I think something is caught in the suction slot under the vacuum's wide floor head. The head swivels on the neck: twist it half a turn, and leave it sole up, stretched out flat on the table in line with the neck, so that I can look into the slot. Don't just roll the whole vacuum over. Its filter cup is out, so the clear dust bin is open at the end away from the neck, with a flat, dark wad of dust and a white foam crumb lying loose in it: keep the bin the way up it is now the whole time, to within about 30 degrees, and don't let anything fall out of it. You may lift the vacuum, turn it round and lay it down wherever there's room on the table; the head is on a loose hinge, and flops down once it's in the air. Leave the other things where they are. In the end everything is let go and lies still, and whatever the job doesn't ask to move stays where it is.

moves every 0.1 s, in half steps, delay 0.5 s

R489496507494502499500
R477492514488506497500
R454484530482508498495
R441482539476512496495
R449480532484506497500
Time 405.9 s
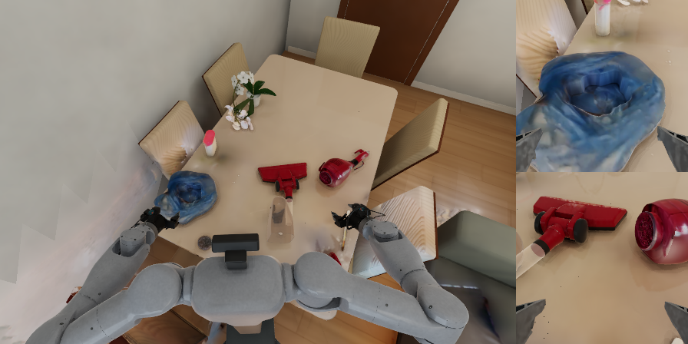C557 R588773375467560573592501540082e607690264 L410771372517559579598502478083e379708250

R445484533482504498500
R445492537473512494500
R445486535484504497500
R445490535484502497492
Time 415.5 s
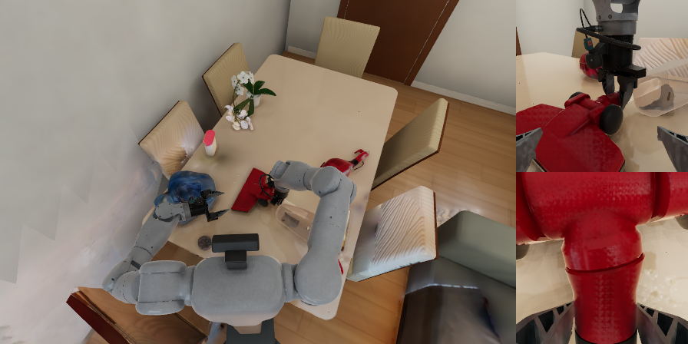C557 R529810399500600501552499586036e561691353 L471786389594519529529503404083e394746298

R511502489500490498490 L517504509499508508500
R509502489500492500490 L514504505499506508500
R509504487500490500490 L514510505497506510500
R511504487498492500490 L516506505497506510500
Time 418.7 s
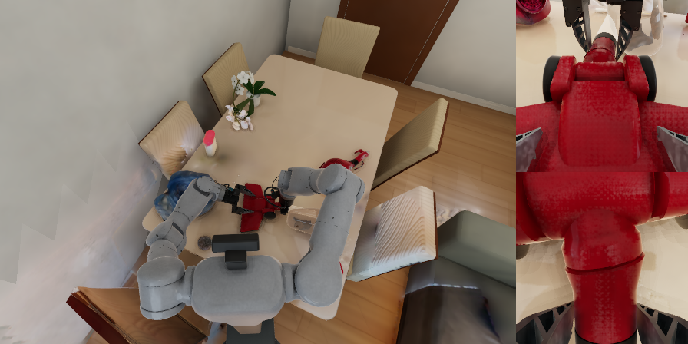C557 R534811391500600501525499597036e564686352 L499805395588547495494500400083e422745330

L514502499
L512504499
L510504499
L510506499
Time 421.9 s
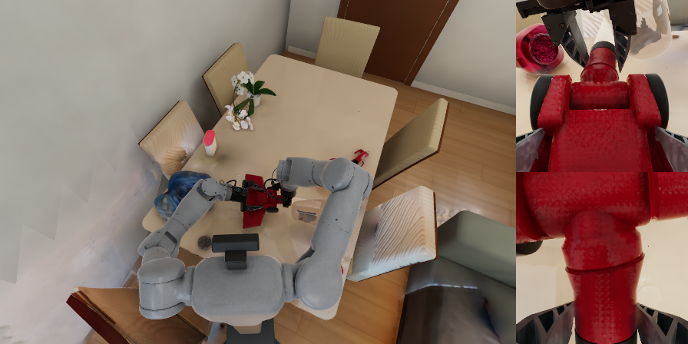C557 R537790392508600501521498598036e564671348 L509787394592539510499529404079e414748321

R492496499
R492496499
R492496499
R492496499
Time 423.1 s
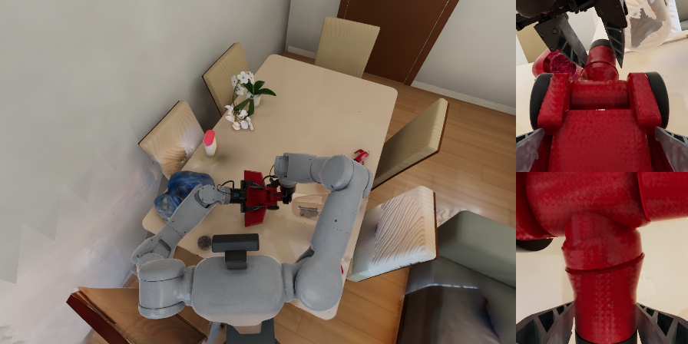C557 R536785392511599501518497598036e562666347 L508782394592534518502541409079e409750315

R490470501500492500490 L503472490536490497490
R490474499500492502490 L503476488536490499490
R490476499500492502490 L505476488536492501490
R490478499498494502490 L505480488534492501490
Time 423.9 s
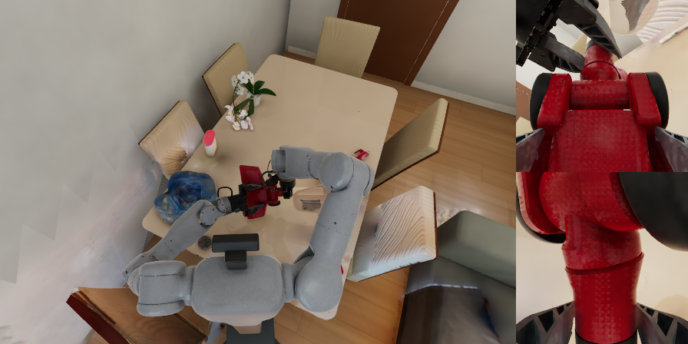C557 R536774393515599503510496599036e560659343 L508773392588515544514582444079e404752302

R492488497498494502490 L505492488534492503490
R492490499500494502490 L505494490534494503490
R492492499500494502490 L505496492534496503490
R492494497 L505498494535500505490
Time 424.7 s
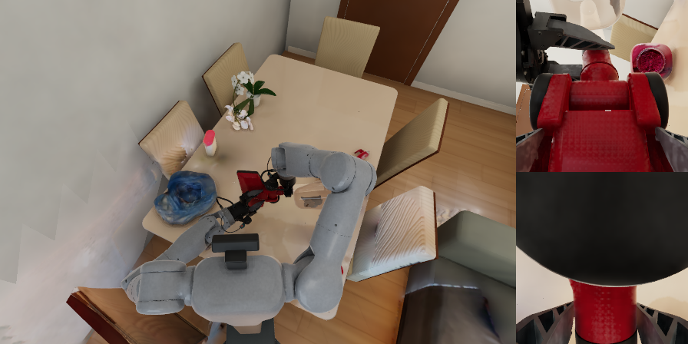C557 R536769393515599503502496600036e560656342 L508768390582492557511599498079e405755295

R492502501 L502504502533514513490
R492504501 L502506504531514513490
R492506499 L502506502531514515490
R492508499 L502506502532514517490
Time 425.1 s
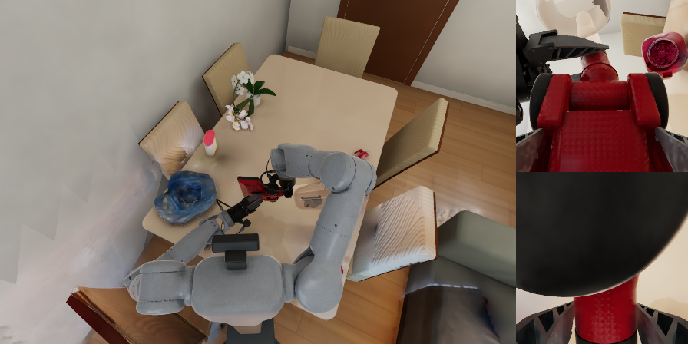C557 R536770392515599503500497600036e560656341 L507769389584482551506597525079e406755298

R492510499 L502508502532514517490
R492512499 L504508502530514520490
R492512499 L504508502530514522490
R492514499 L502510502530514522490
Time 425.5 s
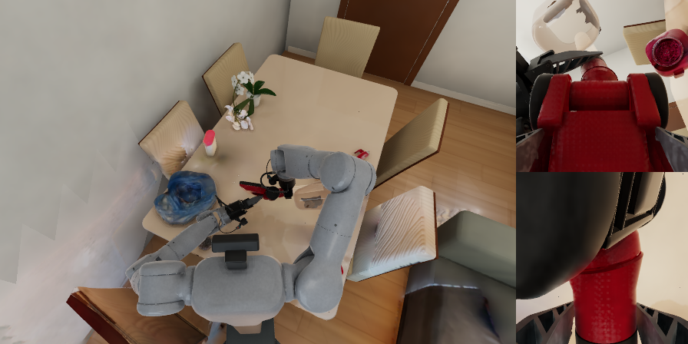C557 R535771391515599503499497600036e560656342 L507769389591480537500588548079e407753304

R490514499 L502510502528512522490
R490516499 L502512500528510524490
R490518501 L502514500530510526490
R490522501 L502518500530508526490
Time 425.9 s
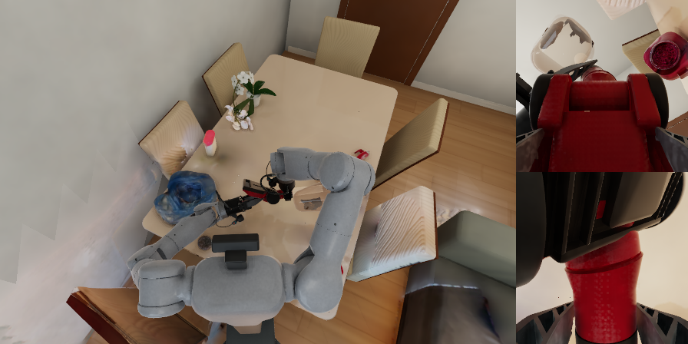C557 R535774391515599503498497600036e560658343 L507771389596486523494574567079e406750311

R490524501 L502520500528506526490
R488528499500500504490 L504522498528504526490
R488532501501500506490 L504524498528504528490
R488538501499500510490 L504530496526502528490
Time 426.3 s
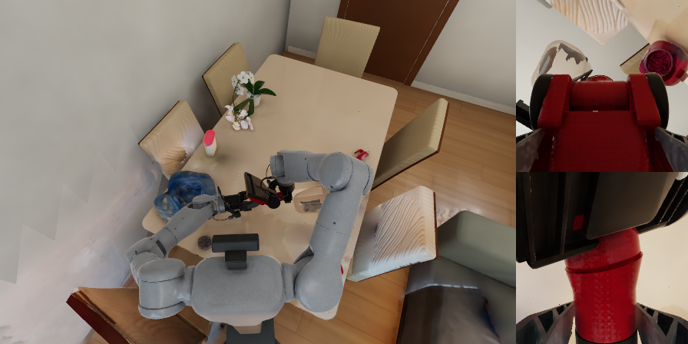C557 R535778390516599503499497600036e560660344 L508773389599498513490556582079e405746316

R488542499497500512490 L504532496526502528490
R488550497497498512490 L503540494526500528490
R488558499497498514490 L503548494527500530490
R488556497495500514490 L501550492520500524490
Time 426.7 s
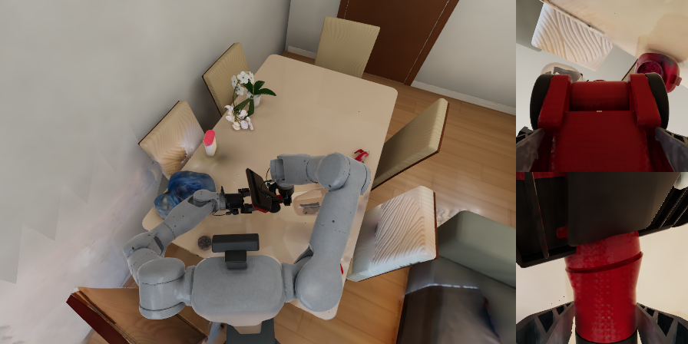C557 R535785390515599504499496600036e560664346 L508777388598514511485535592079e403743319

R490548497497500510490 L499544494513500517490
R490538499499500508490 L498536498509500511490
R492524499499498506490e510526503 L500526498505500508490
R492518501e508522503 L500522500502498506490
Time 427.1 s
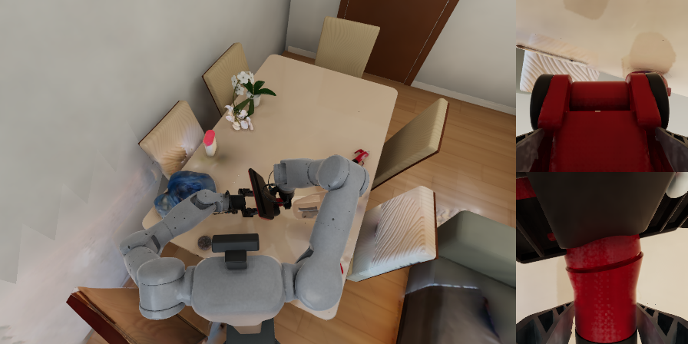C557 R535795390507600503499497600036e561671349 L509785387594531515481512597079e401741319

R492518501 L498522500
R492516501500502504490 L498522500502498504490
R492512505 L498518502
R494508504 L500514504
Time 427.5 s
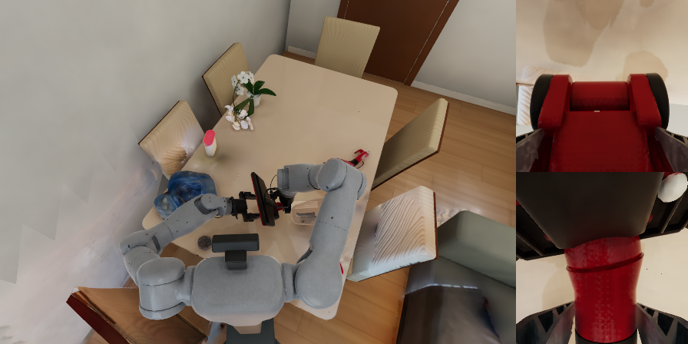C557 R534803390502600501499499600036e563678351 L509791386591538517481503598079e401741319

R494506504 L498512504
R494506504 L498512504
R494508504 L498514504
R494508502 L498512502
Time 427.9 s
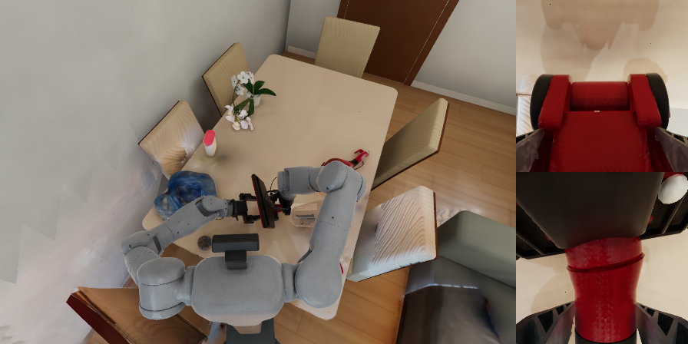C557 R534807389501600501499499600036e563681351 L509795386590540517481500598079e402742319

R492502503 L498508502
R494498504 L498504504
R494496504 L498502504
R494496504 L498502504
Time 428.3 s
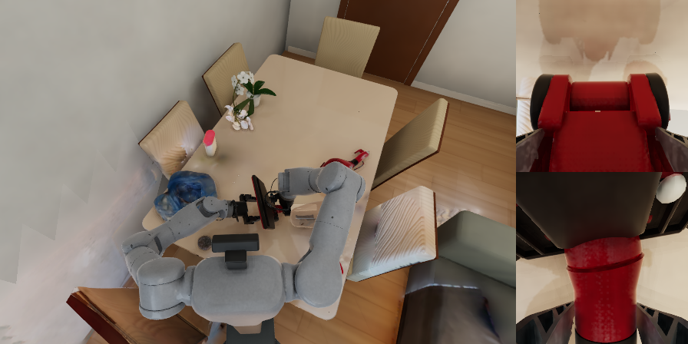C557 R534809389500600501499499600036e563683351 L510797386590540517481500598079e403742319

R494496504 L498502504
R494496504 L498502504
R494496504 L498502504
R494496504 L498502504
R494496504 L498502504500500502514
R494496504 L498502504
R494496504
R498498504
R500498504
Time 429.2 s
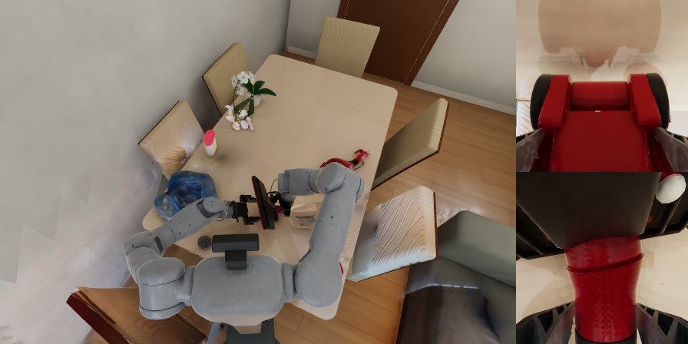C557 R534810389500600501499499600036e563684352 L510798386590540517481500598079e403742319

hold
L482504500501498508500
L463510495499496516500
L451522492496498522500
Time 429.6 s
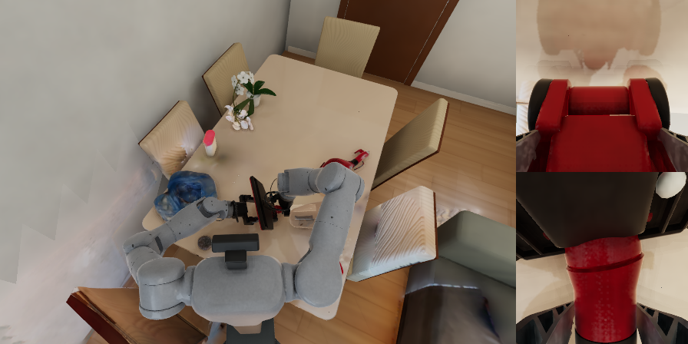C557 R533810389500600501499499600036e563684352 L509799386589541517481500598082e403742319

L449528488494500523500
R502502502 L451528488496500524500
R502504502 L447534488494500527500
R502506500500500498490 L447530486494500525500
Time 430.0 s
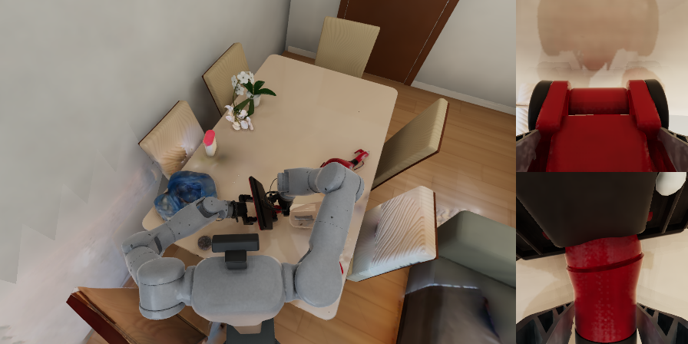C557 R533809389499600501499499600036e563684352 L506799386587546519479500598082e401741319

R502508498 L447528486496502524500
R500508498500498496490 L447520486496502520500
R500508498 L445514487495500514500
R500510500502500496490 L443506487499500510500
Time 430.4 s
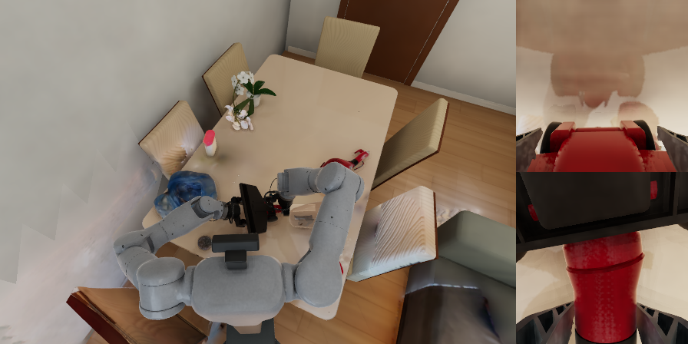C557 R533809390500600501499499600036e563684352 L496806384577562517478500598082e396737318

R502510500501500494490 L443502487499500506500
R500510498 L453484488
R500510498 L461470491
R500508496500500500519 L471450494
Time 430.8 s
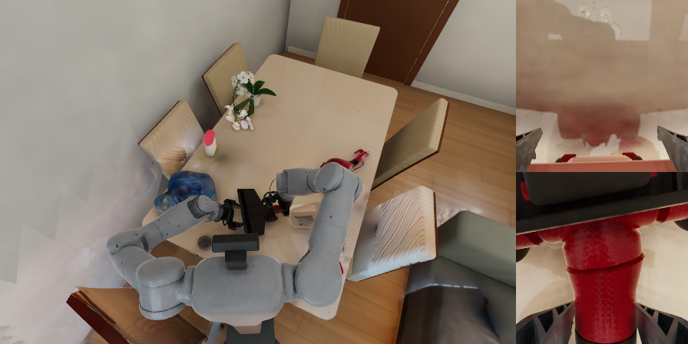C557 R533810390502600501499499600036e562684352 L485810381567573515479500598082e392734317

R502506496500500500519 L473438494
R502498496500500500516 L482432498
R501490494 L488434499
R502454496 L494436499
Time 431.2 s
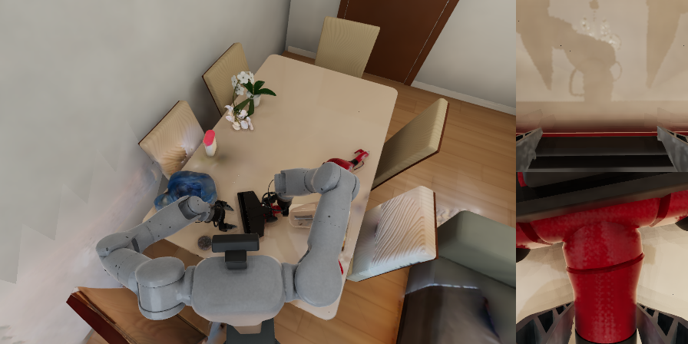C557 R533811390504600502499499600036e560685353 L475807379565575514479500598082e387729313

R504424498 L496438498
R502416504 L498450500
R504426502 L498462500
R504440500 L498472498
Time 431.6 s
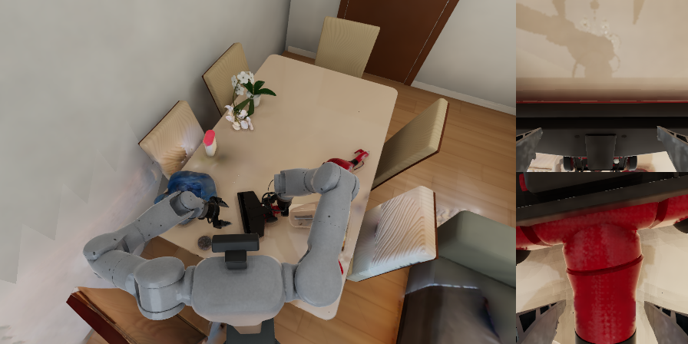C557 R533810390504600502498498600054e561683352 L472794378565575514479500598082e382723310

R504456500 L498480498
R504466498 L498484500
R504470496 L498488498
R502476498 L498488498
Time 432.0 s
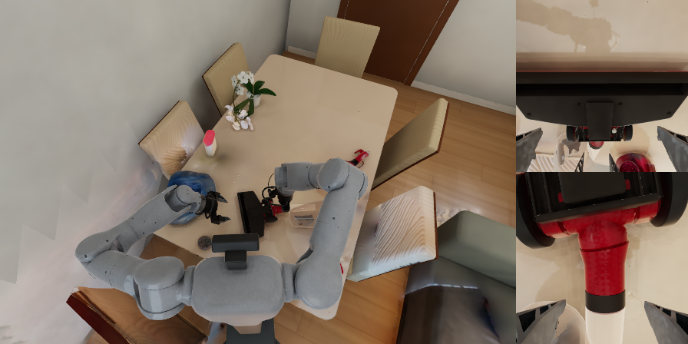C557 R533795390504600502498498600054e563674349 L472784378565575515479500598082e380720309

R502482498 L498492498
R504486496 L498492498
R504488496 L500494498
R504492496 L500494498
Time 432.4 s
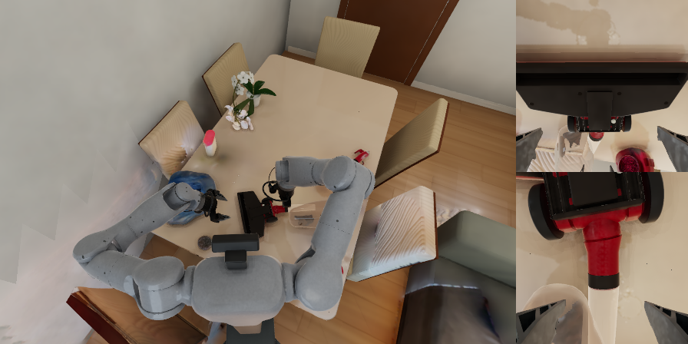C557 R533787390504600502498498600054e565668346 L472781379565575515479499598082e380719309

R504492496 L498496498
R504492496 L498496498
R502492496 L498496498
R502496496 L498496498
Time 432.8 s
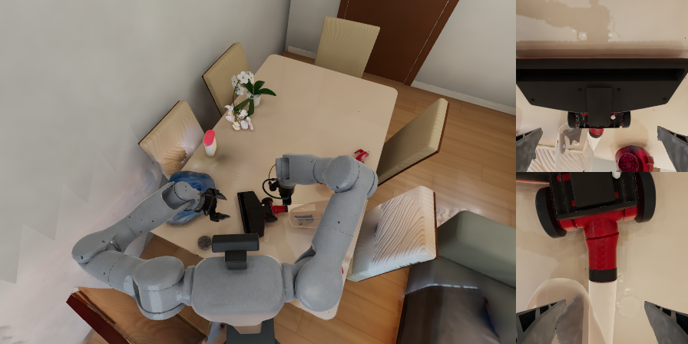C557 R533783390504600502498498600054e565665345 L472779379565575515479499598082e379718309

R504500496
R504504496
R502504496
R502504496
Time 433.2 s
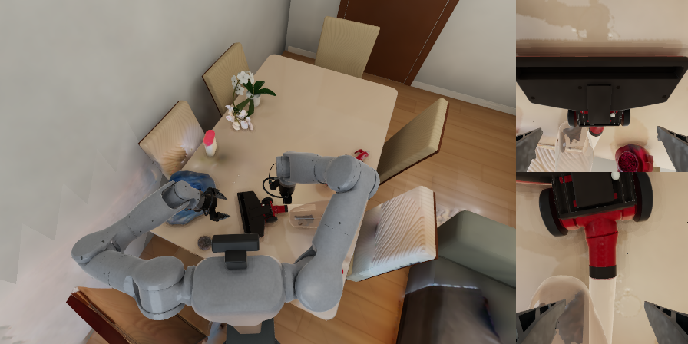C557 R533781390504600502499498600054e565664344 L472778379565575515479499598082e379718309

R502504496
R502504496
R502504496
hold
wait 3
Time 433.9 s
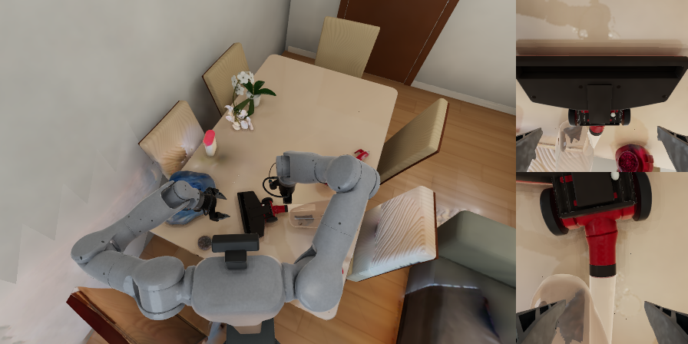C557 R533781390504600502499498600054e565663344 L471778378565575514479500598082e379718309

hold
hold
hold
hold
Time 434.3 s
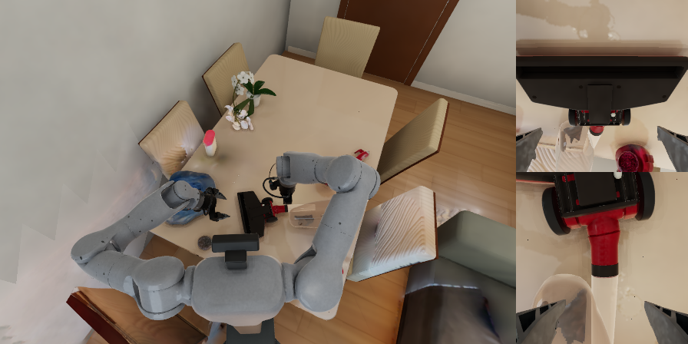C557 R533781390504600502499498600054e566663344 L471778378565575514479500598082e379718309

hold
hold
hold
hold
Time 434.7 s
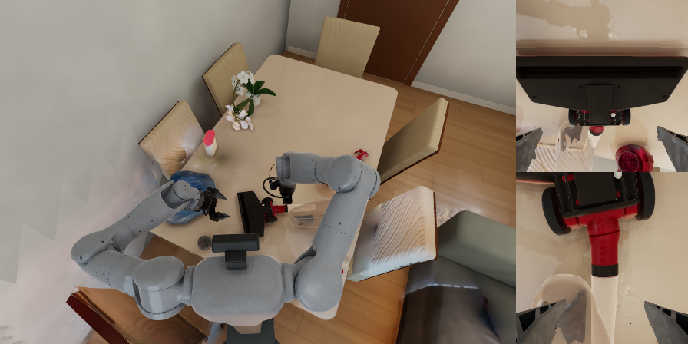C557 R533781390504600502499498600054e566663344 L471778378565575514479500598082e379718309

hold
hold
hold
hold
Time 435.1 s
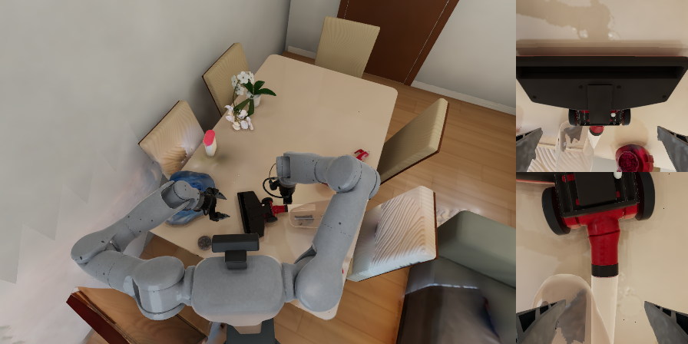C557 R533781390504600502499498600054e566663344 L471778378565575514479500598082e379718309

done
